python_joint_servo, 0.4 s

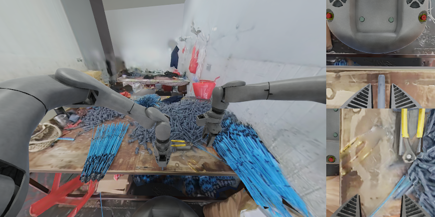R joints 62 -60 -123 -120 24 -50 64, 460 -251 160, 0 -1 -100, 100 5 0, 60. L joints -49 27 126 -116 7 -1 -58, 363 33 44, 0 0 -100, -2 100 0, 27. Base. Camera 42 28 662, 85 2 -52, 2 -100 1
right.servo_j([1.090, -1.046, -2.145, -2.089, 0.415, -0.878, 1.108])
right.gripper.move(0.060)
left.servo_j([-0.859, 0.477, 2.197, -2.019, 0.125, -0.021, -1.011])
left.gripper.move(0.027)
base.move(0.000, 0.000, 0.000)

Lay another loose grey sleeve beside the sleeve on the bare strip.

right.gripper.move(0.062)
left.servo_j([-0.912, 0.499, 2.190, -1.790, 0.192, -0.420, -0.963])
left.gripper.move(0.028)
